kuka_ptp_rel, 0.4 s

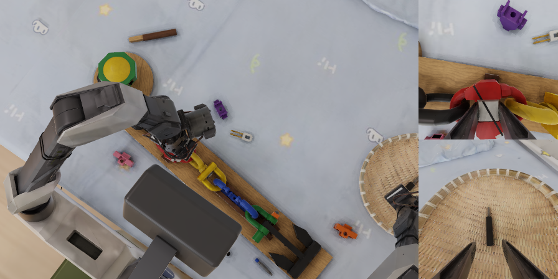R joints -7 116 -87 16 0 7, 489 -390 85, 43 -8 -90, -23 -97 -2, 40. L joints -36 113 -67 28 11 -40, 278 145 51, 0 0 -100, 8 -100 0, 27. Camera 167 -38 1190, 15 11 -98, 58 -82 0

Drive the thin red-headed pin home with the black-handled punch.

R: PTP_REL {A1 -0.24, A2 4.67, A3 1.92, A4 -8.30, A5 0.46, A6 -1.21}
R: GRIP(40.0)
L: GRIP(0.0)
